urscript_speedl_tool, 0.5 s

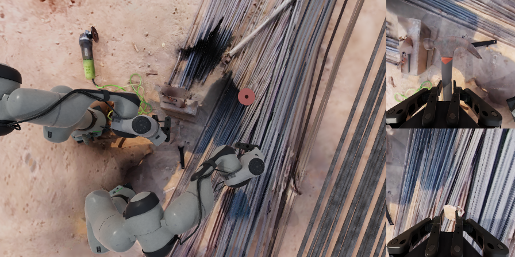R 248 1217 -82, -1 100 1, 99 1 -14, 32. L -187 1164 80, 0 100 1, -4 1 -100, 34. Camera 1305, 1 100 7, 100 -1 0

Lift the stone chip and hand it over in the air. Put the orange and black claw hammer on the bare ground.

speedl(in_tool([0.112, -0.169, -0.062, 0.60, 0.06, 0.48]), a=5) # right
rq_move(255) # right
speedl(in_tool([-0.064, -0.230, 0.010, -0.01, -0.01, -0.17]), a=5) # left
rq_move(254) # left
